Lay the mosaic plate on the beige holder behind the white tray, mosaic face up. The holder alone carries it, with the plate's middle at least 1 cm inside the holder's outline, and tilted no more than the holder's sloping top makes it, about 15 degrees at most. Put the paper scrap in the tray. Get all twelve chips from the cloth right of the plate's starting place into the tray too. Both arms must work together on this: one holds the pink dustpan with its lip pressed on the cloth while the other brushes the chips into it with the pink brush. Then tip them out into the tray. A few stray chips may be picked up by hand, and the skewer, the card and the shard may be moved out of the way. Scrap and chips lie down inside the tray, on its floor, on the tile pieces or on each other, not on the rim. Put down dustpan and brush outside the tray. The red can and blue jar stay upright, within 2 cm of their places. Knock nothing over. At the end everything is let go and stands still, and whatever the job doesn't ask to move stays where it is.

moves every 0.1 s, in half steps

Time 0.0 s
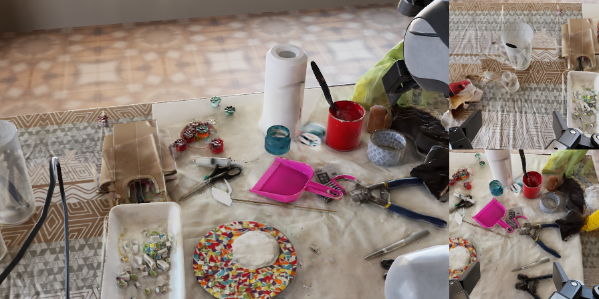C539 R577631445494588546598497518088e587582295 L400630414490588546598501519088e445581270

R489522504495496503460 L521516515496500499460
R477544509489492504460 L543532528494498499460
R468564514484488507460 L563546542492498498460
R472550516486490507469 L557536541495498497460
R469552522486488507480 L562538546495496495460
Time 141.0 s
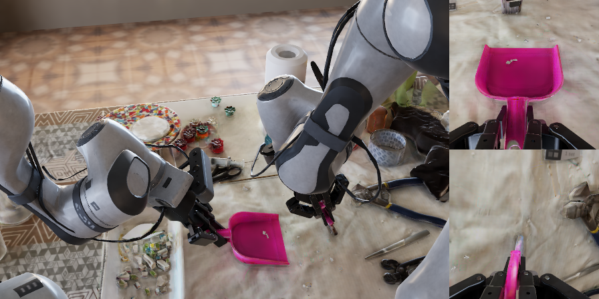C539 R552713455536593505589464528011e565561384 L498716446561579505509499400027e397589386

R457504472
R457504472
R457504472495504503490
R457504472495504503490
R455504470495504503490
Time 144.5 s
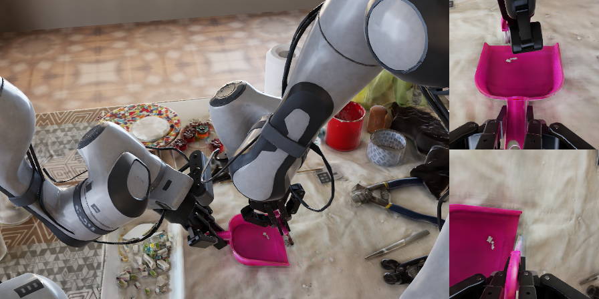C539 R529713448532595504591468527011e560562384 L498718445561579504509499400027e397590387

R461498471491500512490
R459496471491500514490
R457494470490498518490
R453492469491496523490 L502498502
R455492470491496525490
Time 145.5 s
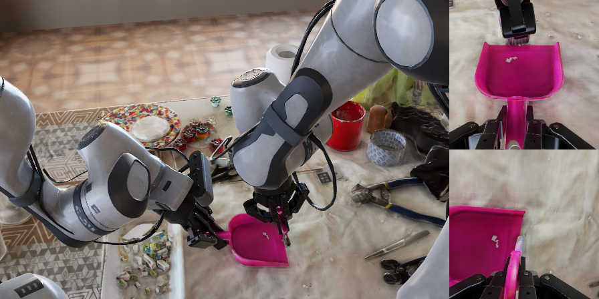C539 R528712448520598497595481526011e562562383 L497718446561579505509499400027e397590387

R441440463499494514490
R448426464500494508490
R471428471501494504490
R502440474500498500490
R521454470498502498490
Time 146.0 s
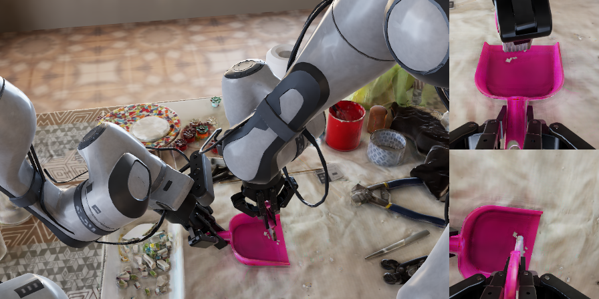C539 R521707447517599499595484528011e563560380 L498718446561579505509499400027e397590387

R519466467
R526472467499502496490
R527472469499504496490
R529470469499504496490
R533468472501504494490
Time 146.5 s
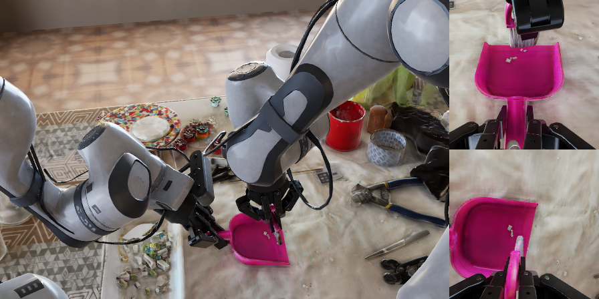C539 R524707445518598497595483527011e564560379 L498718446561579505509499400027e397590387

R532468474501504494490
R532468474501502494490
R530468476501502494490
R525466479
R521466480
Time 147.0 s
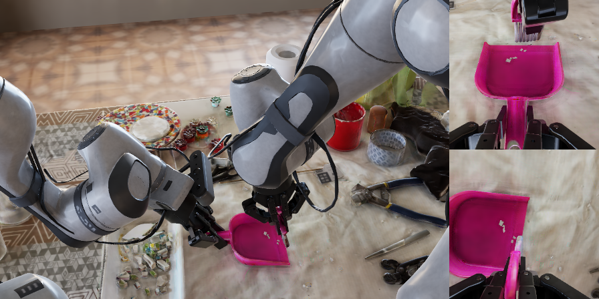C539 R527708444520598497595482525011e564559378 L498718446561579505509499400027e397590387

R516466481
R514466483
R514466483
R514466483
R509468486
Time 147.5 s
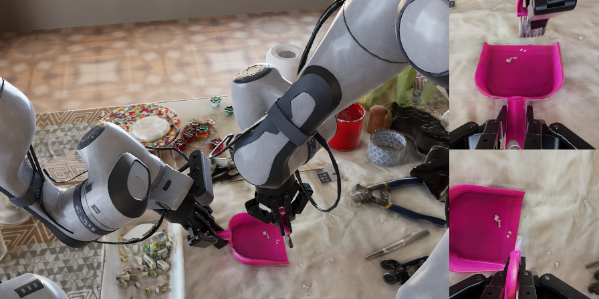C539 R529706442521598496595480524011e565559376 L498718446561579505509499400027e397590387

R504472493
R497480495
R494488499
R494498499
R494504501
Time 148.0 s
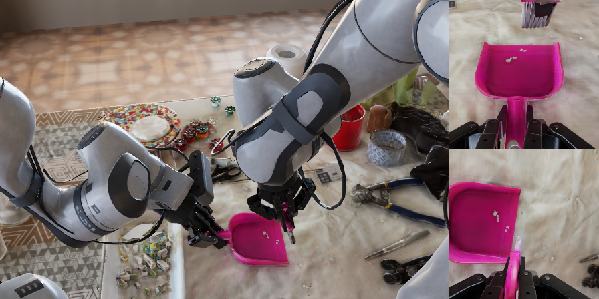C539 R529702441521598498595480525011e567557372 L498718446561579505509499400027e397590387

R496506501
R497506503
R497506503
R497506503
R497506503
R497506503
R495506503
R495504503
R495502505
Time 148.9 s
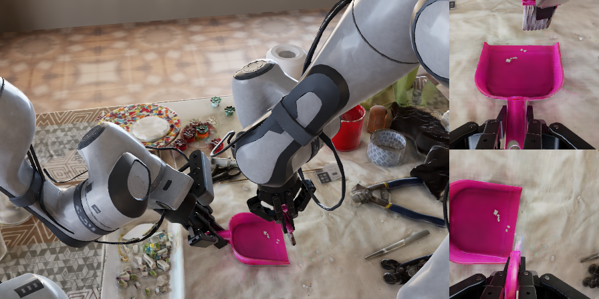C539 R529703441522598497595480525011e567557372 L498718446561579505509499400027e397590387

R495500505
R497500503
hold
hold
hold
R508502500502506500490
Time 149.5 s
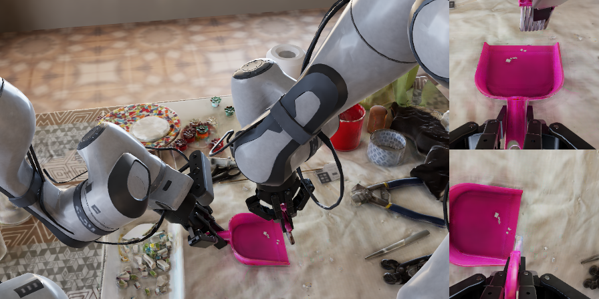C539 R529703442522598497595480525011e567558373 L498718446561579505509499400027e396590387

R516504499502510498490
R531506500503518495490 L500486500
R545508500504524491490 L500472500
R566512500505534485490 L498464500
R582514499504540480490 L496462499
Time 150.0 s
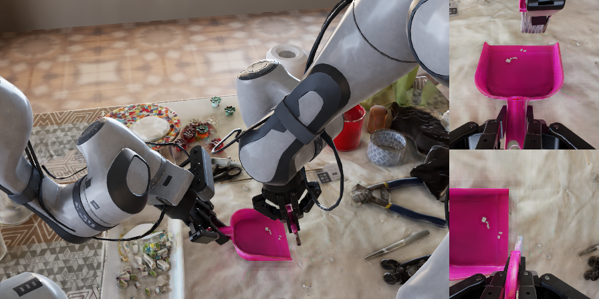C539 R534705442524597496597476509011e567558374 L499714446562578505509499400027e396588385

R582512499505540478490 L486470497498500510490
R578510498504536480490 L480478496499500514490
R562508499503528484490 L476482497498502520490
R551506499503522486490 L474482496499502522490
R537510498503512488490 L480496500500502518490
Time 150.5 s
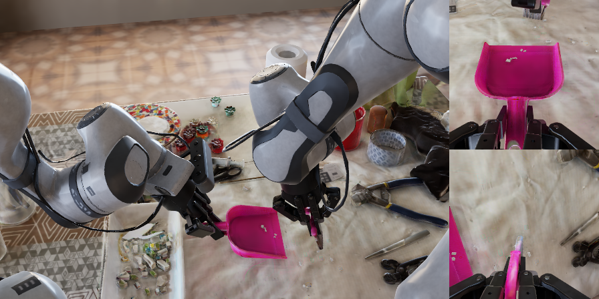C539 R544707442530595491594469488011e567558377 L496710445556582503508499400027e399582381

R525518499502504492490 L485510501501500513490
R519520498501500494490 L494520501500500508490
R515522499 L497526503
R512518503 L499522506
R509516506 L502516511
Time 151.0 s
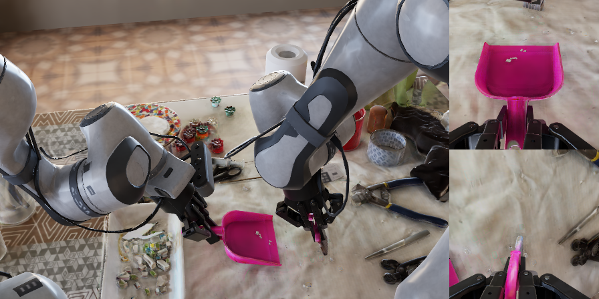C539 R546710441533594490593466486011e566559379 L494712444553585502507498400027e402580381

R509516508 L503514513
R509516508 L505512513
R509516508 L507510516
R509516508 L507506516
R509516508 L507506516
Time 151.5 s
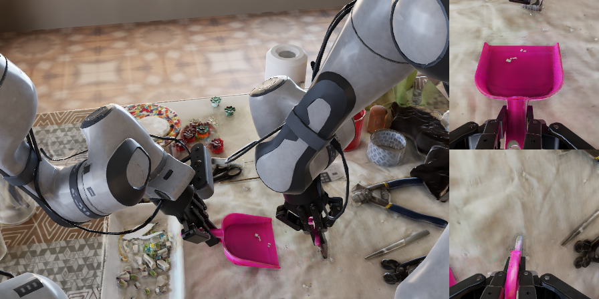C539 R546712441533594490593466486011e566560381 L494713443552585501507497400027e403580381

R508512510 L506504518
R506508510 L506504518
R507506508 L506504518
R507506508 L507502514
R507506508 L506502510
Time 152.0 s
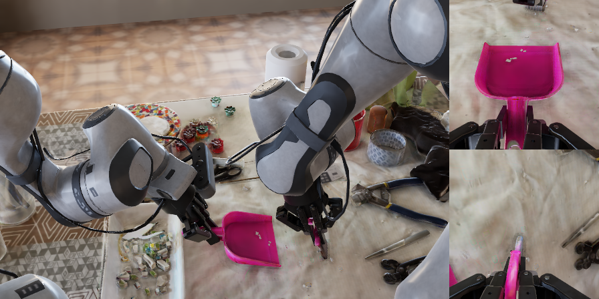C539 R546713441533594490593466486011e565560381 L494714445552585503507499400027e404580382

R507506506 L503500505
R505506503
R506506501
R504506499
R504506499
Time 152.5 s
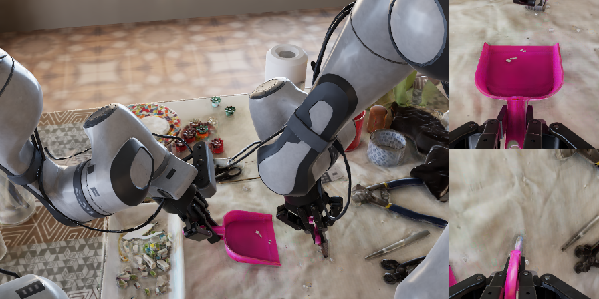C539 R546713442533594492593466487011e565560381 L494714446552585503508499400027e404580382

R505506497
R505506497
R503506497
R503506497
R503506497
R503506497
R500504498502500498490 L498500500
R498504498504498499490
